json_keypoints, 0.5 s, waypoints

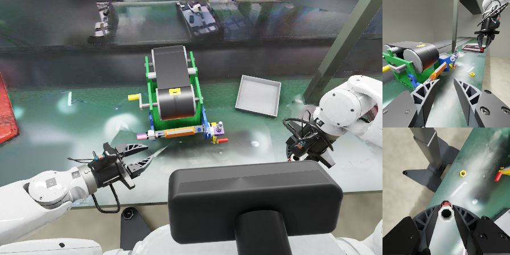R 299 -267 173, -9 15 -99, 86 52 0, 28. L 334 155 182, 52 -79 -32, -84 -55 0, 39. Camera 11 48 872, 50 -3 -87, -5 -100 0
{"right": {"points": [309.5, -285.1, 291.5, 278.3, -279.9, 173.3, 319.6, -255.1, 173.3]}, "left": {"points": [272.2, 250.2, 220.1, 309.6, 138.8, 181.6, 359.3, 171.4, 181.6]}}

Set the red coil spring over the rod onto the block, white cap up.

{"right": {"points": [359.4, -128.7, 321.3, 327.9, -98.6, 209.1, 341.2, -83.8, 211.1]}, "left": {"points": [272.3, 250.2, 220.1, 309.6, 138.8, 181.6, 359.5, 171.4, 181.7]}}
